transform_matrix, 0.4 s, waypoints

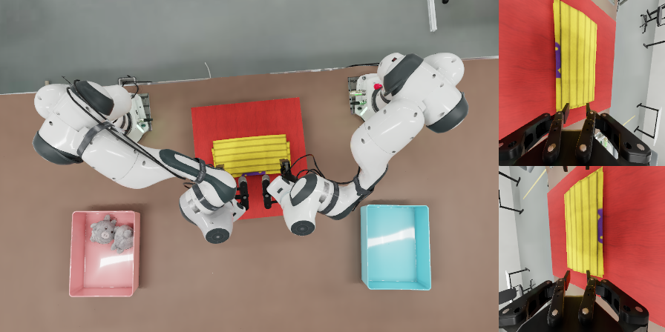R 222 -134 181, -60 1 -80, 80 0 -60, 36. L 218 96 178, -60 -4 -80, -80 -3 60, 36. Camera 336 -38 1519, -9 1 -100, 8 100 0
right matrix: 0.004 0.800 -0.600 0.222 1.000 0.003 0.010 -0.134 0.010 -0.600 -0.800 0.181; gripper: 0.036
left matrix: 0.049 -0.798 -0.600 0.218 -0.999 -0.032 -0.038 0.096 0.011 0.601 -0.799 0.178; gripper: 0.036

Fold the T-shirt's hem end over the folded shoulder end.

right matrix: 0.002 0.794 -0.608 0.223 1.000 0.011 0.018 -0.129 0.021 -0.608 -0.794 0.181
left matrix: 0.043 -0.797 -0.603 0.221 -0.999 -0.024 -0.040 0.096 0.018 0.604 -0.797 0.180
